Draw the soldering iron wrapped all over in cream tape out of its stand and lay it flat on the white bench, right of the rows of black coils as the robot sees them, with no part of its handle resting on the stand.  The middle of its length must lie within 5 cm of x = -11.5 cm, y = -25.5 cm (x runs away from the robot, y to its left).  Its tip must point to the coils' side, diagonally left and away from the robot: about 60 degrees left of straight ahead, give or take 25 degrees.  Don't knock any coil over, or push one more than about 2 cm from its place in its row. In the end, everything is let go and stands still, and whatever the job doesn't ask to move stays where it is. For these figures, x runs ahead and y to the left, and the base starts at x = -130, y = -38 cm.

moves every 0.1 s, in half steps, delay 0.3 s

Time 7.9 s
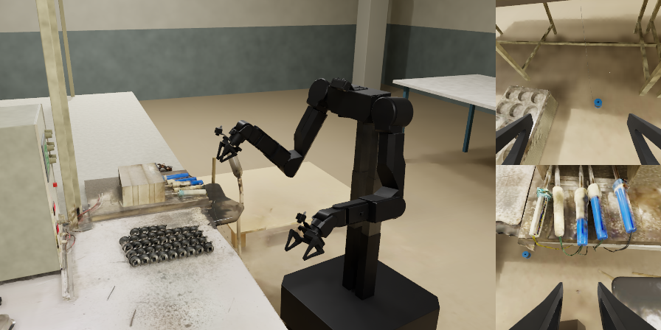C520 R468670728438574473459500591036e546687778 L540715606432551447446514583099e644694662

B520502507
B520502507
B520502506
B521502506
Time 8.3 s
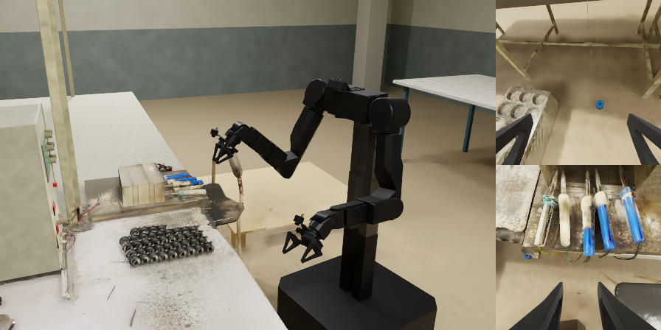C520 R464670723439574472458500591036e541687773 L538715602433551446445514582099e641694660

B521502507
B521502507
B516502505
B511502503
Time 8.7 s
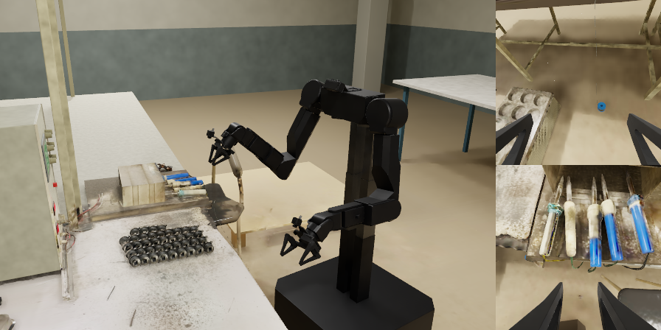C520 R460670718439574471457500590036e536687769 L536715598434551446444514582099e638694657

B506502501
hold
hold
hold
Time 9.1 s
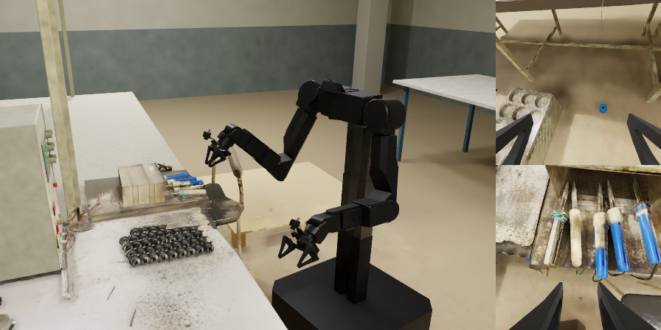C520 R457670714439574470456500590036e533687766 L534715594434551445443514581099e636694655

R485514493500500496500
R472526484503498492500
R457544475505498489500
R451538473505498489500
R463532476505498492500
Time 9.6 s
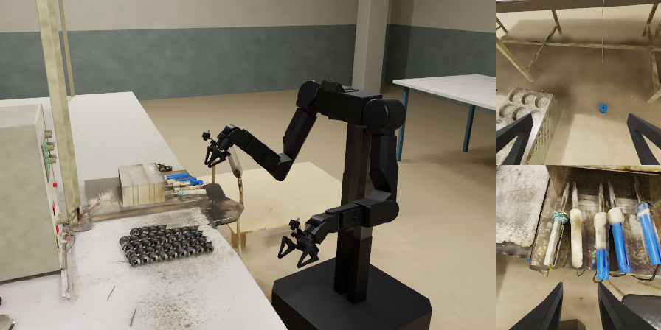C520 R456672713441575470455500590036e532687765 L534715594434551445443514581099e636694654

R470528480504498493500
R473526483504498493500e471482500
R472520484504500493500e470480502
R472514491505500496500
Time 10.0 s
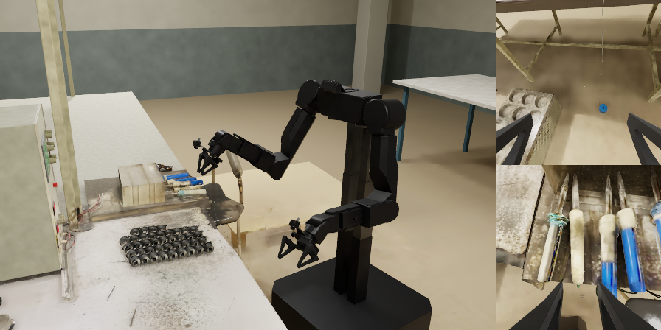C520 R449678709445579471455501589036e528684763 L534715594434551445443514581099e636694654

R481506497
R486508496502498497500
R484506495
R482506495
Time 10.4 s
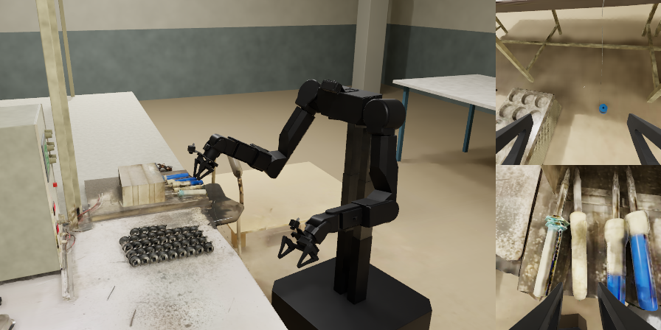C520 R445682706449581472454501589036e525682763 L534715594434551445443514581099e636694654

R483504494503500499500
R483508494e478484505
R483504494503500499500e477484506
R487500501
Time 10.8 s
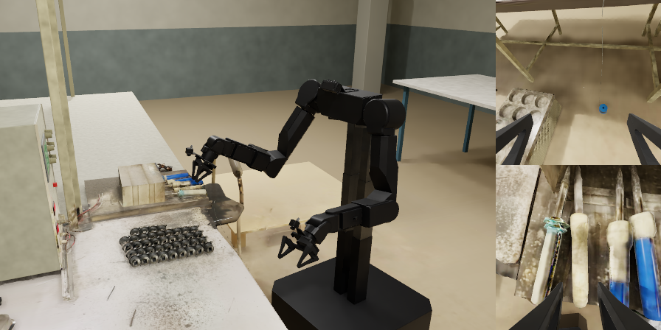C520 R444684705450582472453502588036e523681762 L534715594434551445443514581099e636694654

R492496502
R493496500
R493496500
R493496500
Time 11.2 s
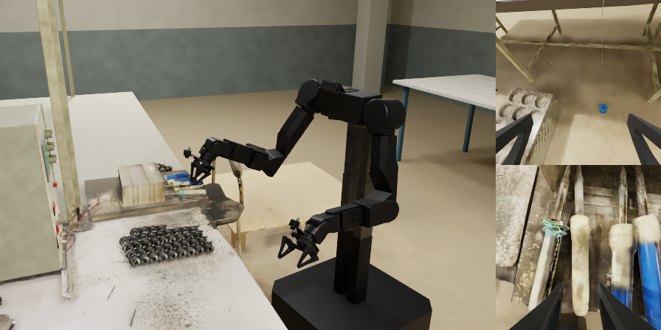C520 R442686704451583473453501588036e521680763 L534715594434551445443514581099e636694654

R494496501
R496498502
hold
hold
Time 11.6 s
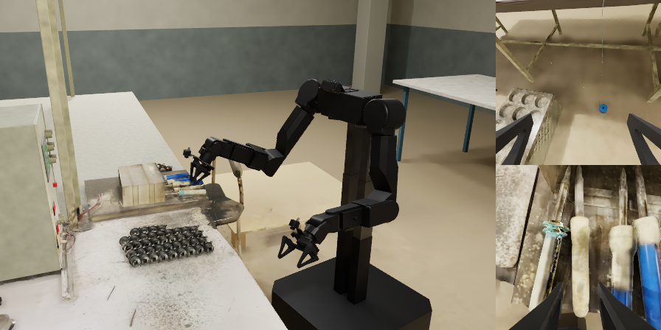C520 R442685704451583473453501588036e521680763 L534715594434551445443514581099e636694654

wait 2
R497506498
R494514494
R493524493501498498500
R494528491
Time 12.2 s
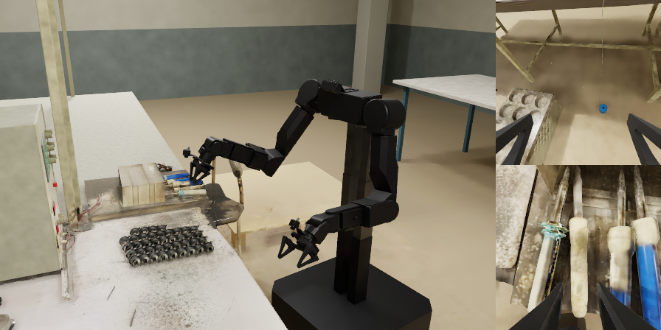C520 R441685704450583473453501588036e521679763 L534715594434551445443514581099e636694654

R497518493
R499516494
R497514491
R497516491e492494505
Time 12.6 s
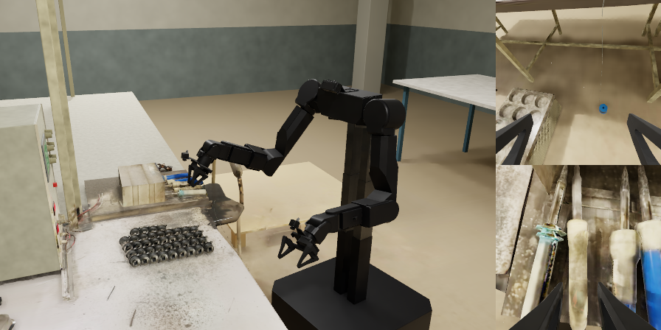C520 R440689704450583474453500588036e520679763 L534715594434551445443514581099e636694654

R501512491e494494506
R498510499
R496512500
R497512498
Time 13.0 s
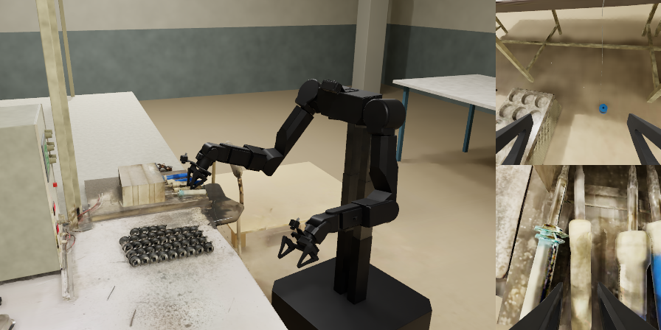C520 R439692702451583473453501588036e520679763 L534715594434551445443514581099e636694654

R498510499
R498506496
R499504497
hold
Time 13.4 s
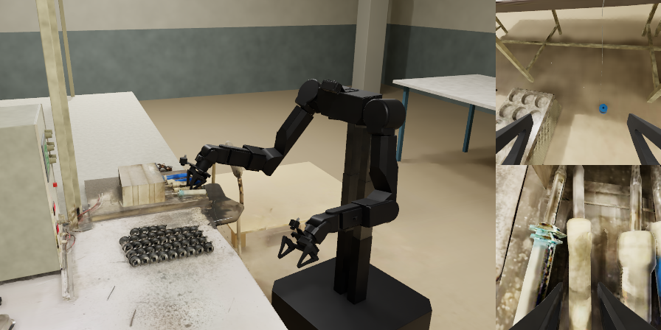C520 R438693702451583473453500588036e519678763 L534715594434551445443514581099e636694654

R502500497500500500464
R502500497500500500463
R502500497500498500477
R502500497500498500477
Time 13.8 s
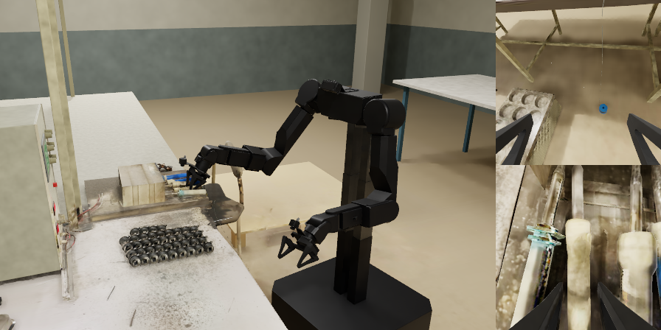C520 R438694702451583474453500588030e519678763 L534715594434551445443514581099e636694654

R501500498500500500477
hold
hold
hold
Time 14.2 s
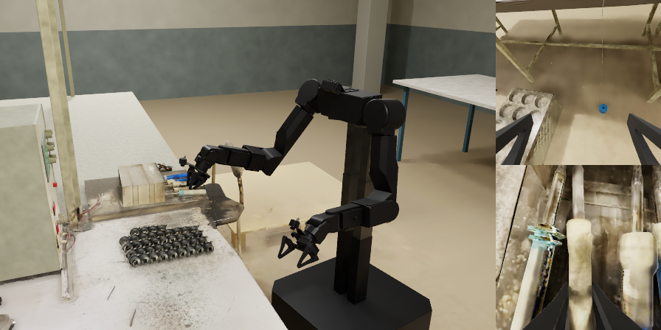C520 R438694702451583473453500588023e519678763 L534715594434551445443514581099e636694654

hold
R508488503
R513476509
R528462516
R540454526
R543462533
R534472532
R526476526e508504536
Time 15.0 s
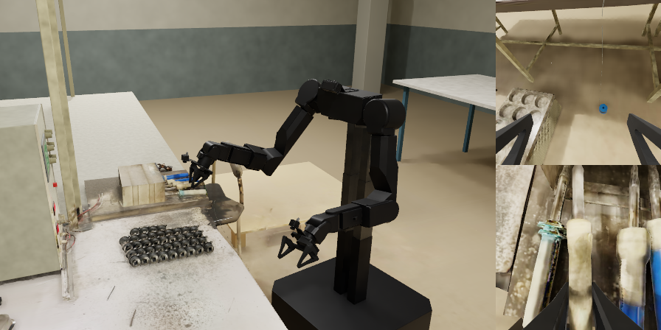C520 R442689703452584473452500588023e520679764 L534715594434551445443514581099e636694654

R521482523e502500534
R517488521
R519494515
R518494512
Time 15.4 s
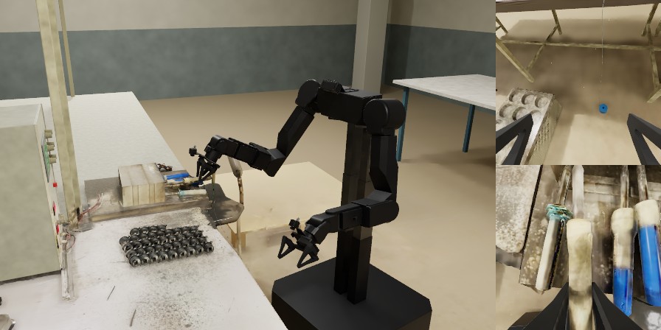C520 R448684707451583473453501588023e523681768 L534715594434551445443514581099e636694654

R516494513e499496528
R513494513e495494530
R512494518
R513498513
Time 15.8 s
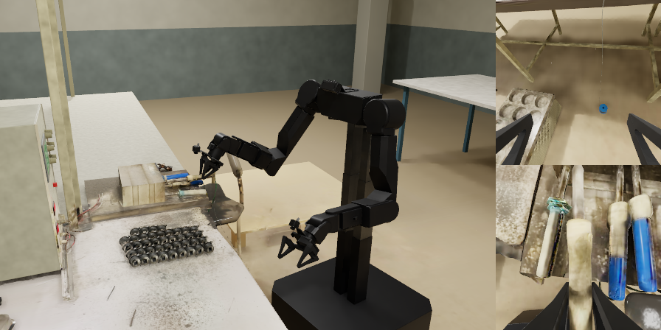C520 R452682708451583473452501588023e523681771 L534715594434551445443514581099e636694654

R509500508
R505502508e497496515
R503502507e497496515
R502500508
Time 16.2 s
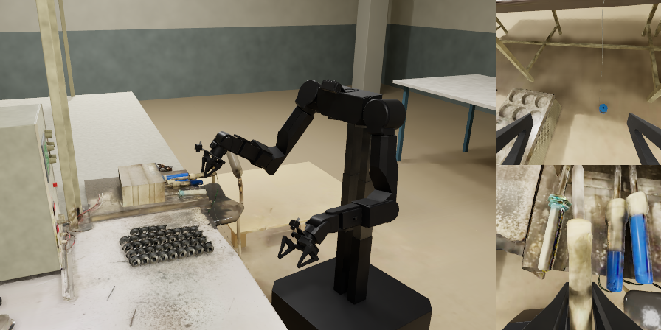C520 R453681710451583473452500588023e523680774 L534715594434551445443514581099e636694654

R501500506
hold
hold
hold
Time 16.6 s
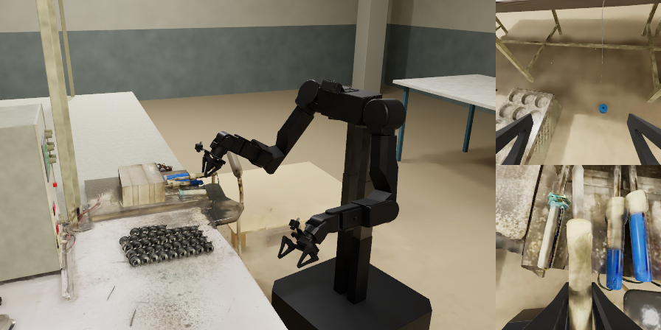C520 R454681710451583473452500588023e522680776 L534715594434551445443514581099e636694654

hold
hold
hold
hold
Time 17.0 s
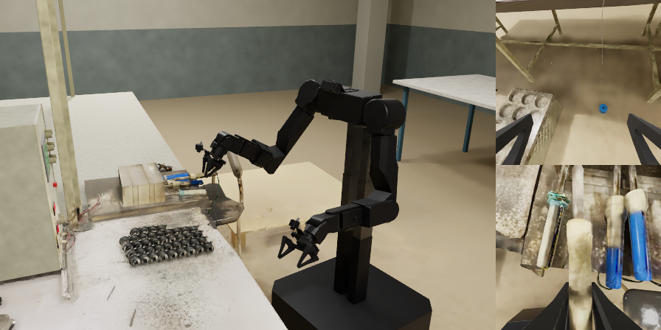C520 R454681711451583473452500588023e522680776 L534715594434551445443514581099e636694654

R506502480500492500490
R509502460498484499490
R514504438500478500490
R513502425500476500490e471480479
R511498431497480498490e469478482
R507498438502480501490
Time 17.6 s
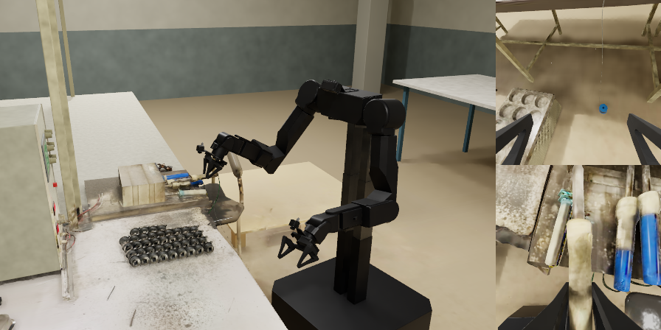C520 R455682708453583471448500585023e522680776 L534715594434551445443514581099e636694654

R504502438502478501490
R509502432500476500490
R514502423498476499490e467474469
R517504415499474497490e465470465
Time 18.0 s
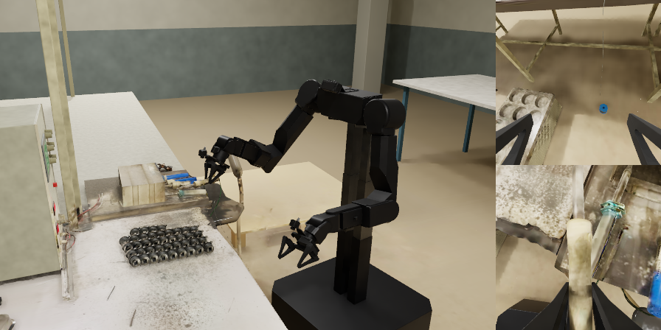C520 R459683694459583463433500574023e518676772 L534715594434551445443514581099e636694654

R510504430503474502490
R495512435500476500490
R497522424499474497490
R499522432502480497490
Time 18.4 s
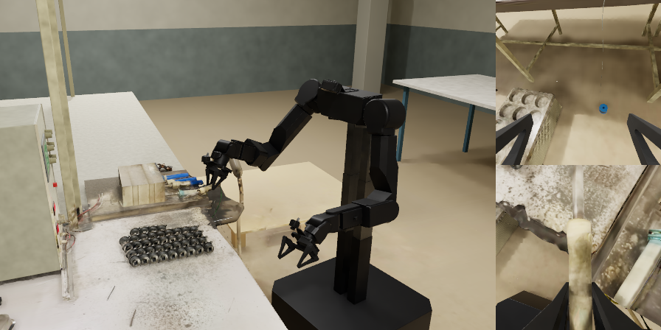C520 R462684682466583456421500562023e513672768 L534715594434551445443514581099e636694654

R489530443501480498490e471466464
R475542446499476497490e468458465
R466546464506482499490
R454538475505492496490
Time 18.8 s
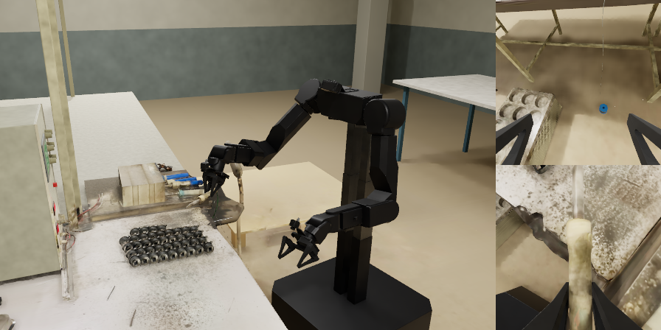C520 R461687669474582449411500546023e508667762 L534715594434551445443514581099e636694654

R463530469502494497490
R466522464501496498490
R482514476
R484510485
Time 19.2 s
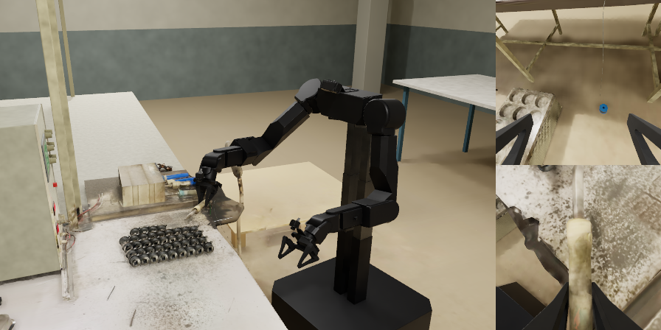C520 R455695663481583447406500534023e503661757 L534715594434551445443514581099e636694654

R482506484
R479504481
R483500479
R487498480
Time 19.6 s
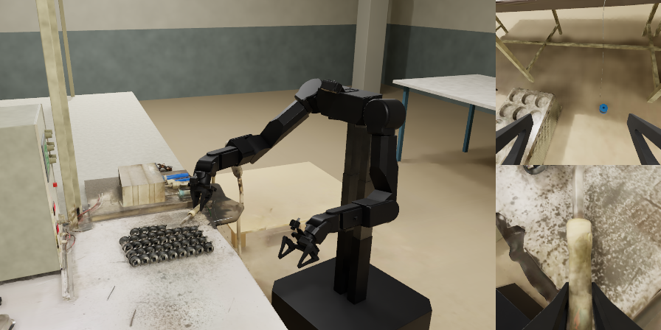C520 R450698660482583447405501533023e501656752 L534715594434551445443514581099e636694654

R489498481
R488498482
R488498482
R492498483
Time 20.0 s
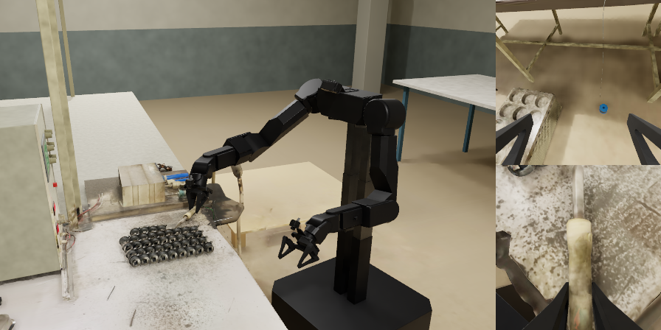C520 R447699659482583447406501533023e499653749 L534715594434551445443514581099e636694654

R498498484
R503498485
R504496486
R504496486
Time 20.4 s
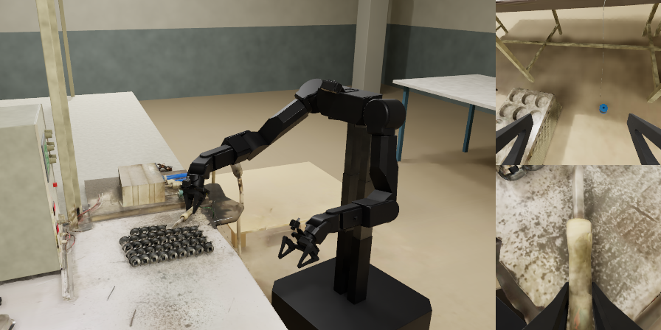C520 R444700658482583447406501533023e498651747 L534715594434551445443514581099e636694654

R504496486
R504496486
R505498489
R502498494
hold
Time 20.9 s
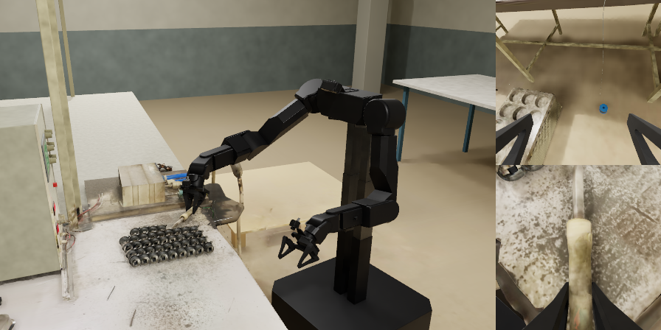C520 R444700658482583447406501533023e498650746 L534715594434551445443514581099e636694654

hold
hold
hold
hold
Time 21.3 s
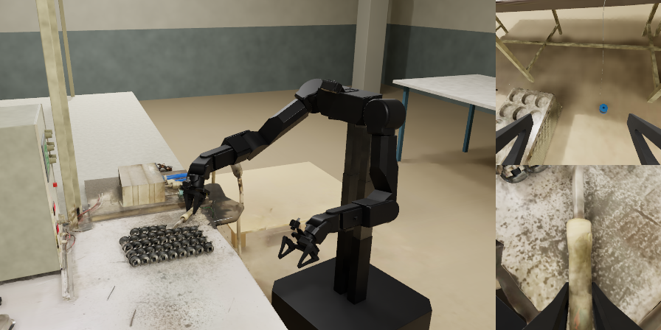C520 R445699657482583447406501533023e498650745 L534715594434551445443514581099e636694654

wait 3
R500500500500500500514
R500500500500500500506
hold
hold
R502504501
hold
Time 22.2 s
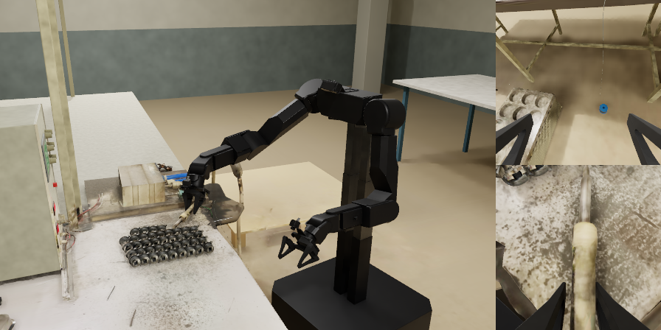C520 R444699657482583447405500533029e498650745 L534715594434551445443514581099e636694654

R502492501501500498521
R502482501501500498521
R500456500497500501512
R500432500
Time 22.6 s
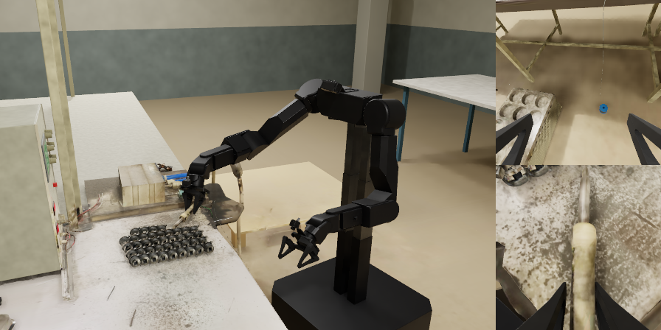C520 R444699657482583447405500533033e498650745 L534715594434551445443514581099e636694654

R499418516493500503500
R497418538
R496426547
R505446544
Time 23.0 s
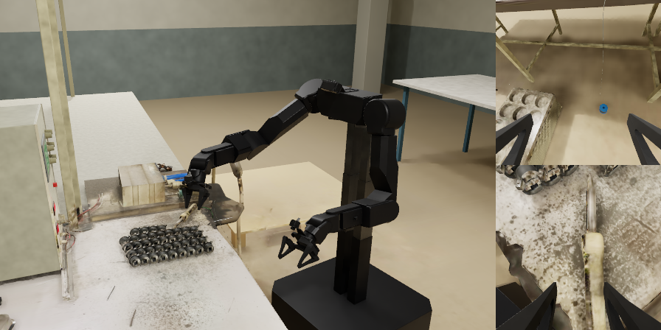C520 R447692656484584448405501531049e498650746 L534715594434551445443514581099e636694654

R505474525
R500492514
R497504512
R497506512
